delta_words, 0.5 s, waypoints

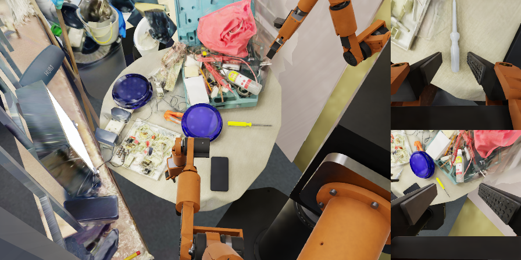R 273 858 838, -19 97 14, 59 0 81, 73. L -51 1178 500, -1 99 12, 99 -1 17, 47. Camera 1202, 0 86 52, 100 0 0

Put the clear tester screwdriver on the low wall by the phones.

R left 1 down 1 tipaway 0 L down 6 tipaway 0 open 3
